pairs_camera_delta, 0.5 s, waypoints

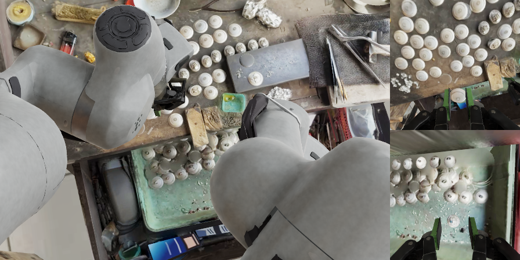R 119 84 1226, -30 -5 95, 94 -17 28, 45. L -82 -40 1055, 1 24 97, 100 4 -2, 26. Camera 1101, 0 -24 -97

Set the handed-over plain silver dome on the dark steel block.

R: position x=+3 y=-30 z=-84 rotation rx=+8.0 ry=-7.3 rz=-8.8 grip=+17 | L: position x=+35 y=-19 z=-1 rotation rx=-1.0 ry=+7.5 rz=+6.7 grip=-26
